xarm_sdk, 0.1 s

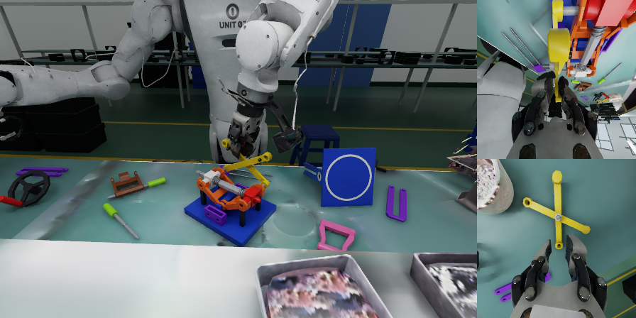R 308 -743 60, 38 -37 -85, -39 -89 21, 27. L 349 17 137, -16 -21 -96, 80 -60 0, 6. Camera 844 18 394, -87 0 -49, 0 100 0
right.set_servo_cartesian([308.4, -742.7, 59.6, 165.7, -29.3, -16.7])
right.set_gripper_position(192)
left.set_servo_cartesian([348.5, 17.4, 137.3, -179.9, 15.3, 53.2])
left.set_gripper_position(42)

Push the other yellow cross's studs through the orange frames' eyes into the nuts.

right.set_servo_cartesian([308.5, -742.5, 59.5, 165.8, -29.3, -16.7])
right.set_gripper_position(195)
left.set_servo_cartesian([355.9, 13.4, 137.3, -180.4, 15.1, 53.0])
left.set_gripper_position(0)
